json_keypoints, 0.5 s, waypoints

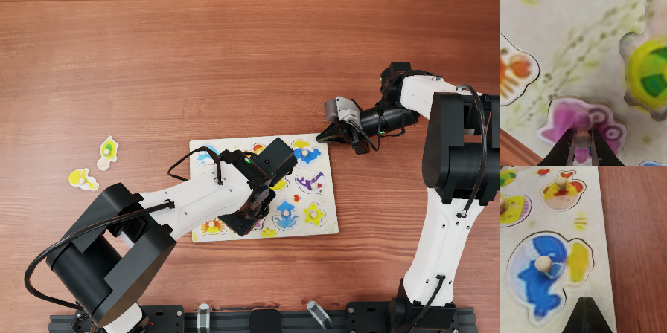R 373 -133 21, -6 83 -55, 100 2 -8, 0. L 206 29 26, -1 -2 -100, 77 -64 1, 10. Camera 12 19 880, 33 0 -94, -2 -100 -1
{"right": {"points": [379.7, -232.9, 87.5, 362.7, -133.3, 21.9, 382.6, -133.0, 20.4]}, "left": {"points": [207.3, 31.8, 146.3, 218.0, 19.5, 26.4, 194.5, 39.0, 26.2]}}

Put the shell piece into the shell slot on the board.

{"right": {"points": [372.4, -234.1, 72.3, 350.1, -141.5, -1.5, 370.0, -141.0, -4.1]}, "left": {"points": [205.4, 34.9, 141.3, 211.8, 29.5, 21.2, 195.6, 41.2, 21.5]}}
